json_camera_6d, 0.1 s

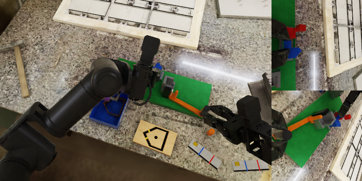R 255 72 744, -36 -29 88, 87 -45 21, 22. L 61 -82 810, 22 -25 94, 94 30 -14, 18. Camera 796, 0 -43 -90
{"right": {"position": [0.255, 0.072, 0.744], "rotation": [-0.334, -0.845, -0.417, 0.870, -0.446, 0.208], "gripper": 0.022}, "left": {"position": [0.061, -0.082, 0.810], "rotation": [0.250, -0.921, -0.300, 0.943, 0.302, -0.140], "gripper": 0.018}}

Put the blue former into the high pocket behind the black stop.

{"right": {"position": [0.255, 0.072, 0.744], "rotation": [-0.335, -0.845, -0.417, 0.871, -0.447, 0.206], "gripper": 0.000}, "left": {"position": [0.062, -0.100, 0.781], "rotation": [0.243, -0.917, -0.316, 0.944, 0.299, -0.142], "gripper": 0.000}}
